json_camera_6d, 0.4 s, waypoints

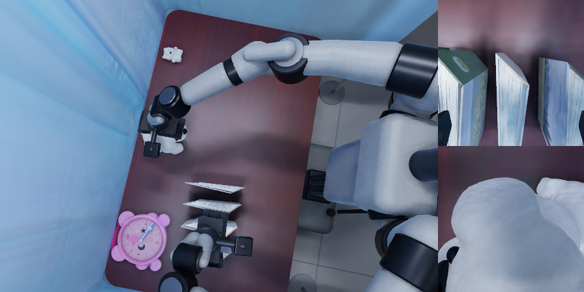R -170 -42 947, 1 32 95, -98 -17 7, 86. L 5 241 802, 34 18 92, -12 98 -15, 88. Camera 1085, -1 -15 -99
{"right": {"position": [-0.170, -0.042, 0.947], "rotation": [-0.181, 0.932, -0.314, -0.983, -0.167, 0.070], "gripper": 0.086}, "left": {"position": [0.005, 0.241, 0.802], "rotation": [0.932, 0.060, -0.358, -0.119, 0.982, -0.146], "gripper": 0.088}}

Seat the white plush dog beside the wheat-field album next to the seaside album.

{"right": {"position": [-0.172, -0.049, 0.914], "rotation": [-0.181, 0.932, -0.314, -0.983, -0.167, 0.069], "gripper": 0.044}, "left": {"position": [0.005, 0.241, 0.802], "rotation": [0.932, 0.058, -0.358, -0.118, 0.982, -0.146], "gripper": 0.090}}
